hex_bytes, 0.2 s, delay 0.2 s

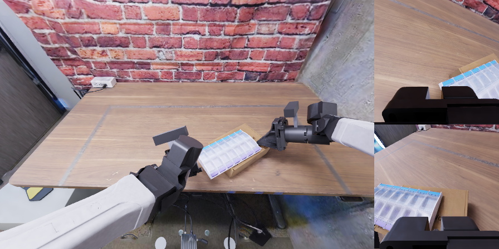R 275 461 334, -72 50 48, 65 24 72, 0. L 11 457 248, 17 60 78, 93 -35 7, 0. Camera 544, -1 73 69, 100 2 0

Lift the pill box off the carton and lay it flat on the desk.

80D7C681D800800800FFF8048388198087FB809FFF
